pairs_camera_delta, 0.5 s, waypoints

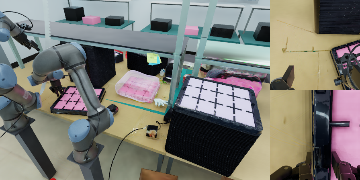R -660 48 1360, 0 82 58, 100 5 -8, 33. L -774 -312 1196, 18 43 88, 92 24 -31, 87. Camera 877, 0 -81 -58

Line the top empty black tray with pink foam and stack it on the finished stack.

R: position x=+1 y=+4 z=+3 rotation rx=+0.0 ry=+0.1 rz=+0.8 grip=-1
